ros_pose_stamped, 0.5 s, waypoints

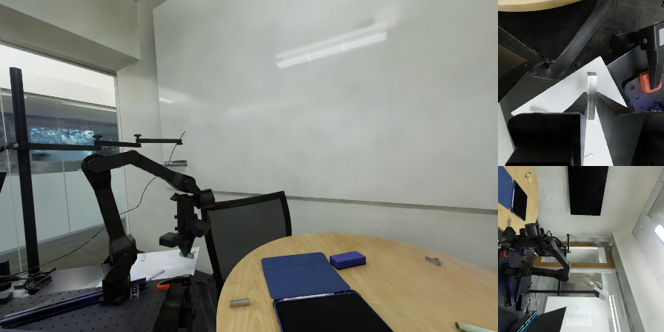R 138 155 97, -3 -2 -100, -31 -95 2, 8. Camera 433 -491 436, -10 99 -7, 99 10 -4
pose: {position: {x: 0.1375, y: 0.1547, z: 0.0970}, orientation: {x: 0.987, y: -0.158, z: -0.012, w: 0.010}}
gripper: {position: 0.0078}

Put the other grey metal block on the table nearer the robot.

pose: {position: {x: 0.2801, y: 0.0889, z: 0.0801}, orientation: {x: 0.987, y: -0.157, z: -0.011, w: 0.010}}
gripper: {position: 0.0000}
